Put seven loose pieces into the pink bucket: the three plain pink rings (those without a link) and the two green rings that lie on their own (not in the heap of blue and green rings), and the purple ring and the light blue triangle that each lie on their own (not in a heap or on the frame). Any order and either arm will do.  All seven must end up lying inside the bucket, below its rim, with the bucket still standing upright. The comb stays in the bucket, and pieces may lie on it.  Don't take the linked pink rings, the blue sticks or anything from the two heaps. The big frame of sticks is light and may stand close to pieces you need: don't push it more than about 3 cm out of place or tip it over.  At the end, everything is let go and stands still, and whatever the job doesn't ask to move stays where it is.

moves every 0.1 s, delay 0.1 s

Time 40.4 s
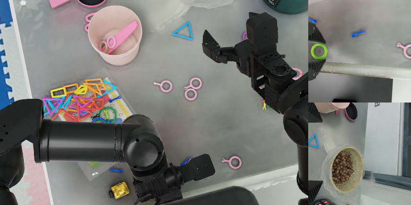C578 R541722349468558575592501539108e589716238 L506763256500600500532500405031e431675265

L480467560504493499490
L479471563504493500490
L479474565504493500490
L479476565504493499490
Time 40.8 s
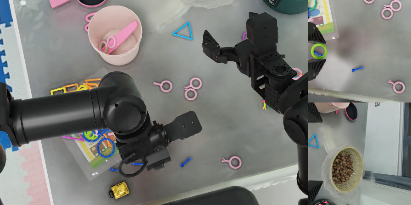C578 R541722349468558575592501539108e589716238 L498752280500600504540504408031e427664267

L478478564504492499490e496473504
L479479562503492499490e499471505
L477479562504493500490
L479481559503493500490
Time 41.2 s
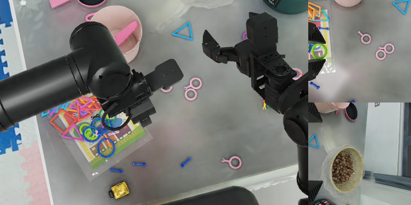C578 R541722349468558575592501539108e589716238 L490745305501600508549507413031e427655269

L481483559503493499490
L480484560503493499490e512472507
L479490558503493499490e515474508
L475495559504493501490
